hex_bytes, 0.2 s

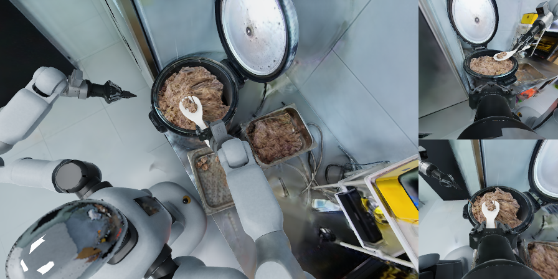R -31 874 307, -36 72 59, 89 7 46, 35. L -314 892 439, 81 57 13, 16 0 -99, 0. Camera 1219, 0 96 27, 100 0 0

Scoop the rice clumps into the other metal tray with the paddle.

7F480E7F77FC806806FFF801802804800800800FFF
